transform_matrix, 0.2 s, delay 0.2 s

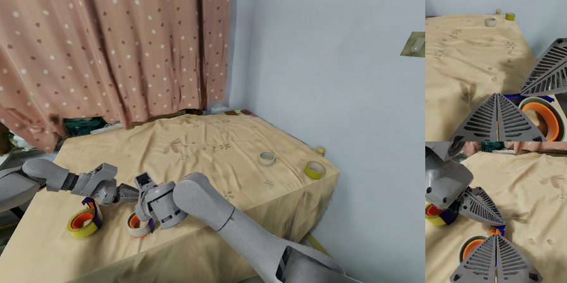R 465 281 93, 53 46 -71, 66 -75 0, 0. L 514 312 73, 30 -69 -66, -92 -39 0, 0. Base. Camera 48 25 645, 84 0 -55, 0 -100 -1
right matrix: 0.531 0.661 0.530 0.465 0.472 -0.750 0.463 0.281 0.704 0.004 -0.711 0.093; gripper: 0.000
left matrix: 0.260 -0.919 0.295 0.514 -0.608 -0.394 -0.690 0.312 0.750 0.000 -0.661 0.073; gripper: 0.000
base: 0.000 0.000 0.000

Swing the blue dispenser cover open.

right matrix: 0.535 0.655 0.533 0.461 0.468 -0.756 0.458 0.286 0.703 0.005 -0.711 0.092
left matrix: 0.264 -0.920 0.291 0.512 -0.614 -0.393 -0.684 0.314 0.743 0.002 -0.669 0.068
